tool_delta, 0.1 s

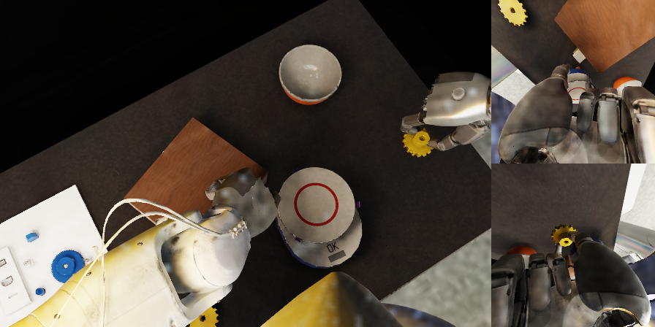R 320 832 310, -6 99 -9, 77 -1 -64, 25, tips -43 -77 194, -40 -111 198, -22 -78 99, -2 -81 93, 16 -87 81. L -2 789 161, -18 97 17, 56 -4 82, 50, tips -49 67 193, -47 130 199, -20 79 100, 0 81 94, 18 85 83. Camera 955, 0 95 30, 100 0 0

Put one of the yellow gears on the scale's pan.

R498500470500500500475i500500500m500500500l500500500 L500500500500500500502t500501500
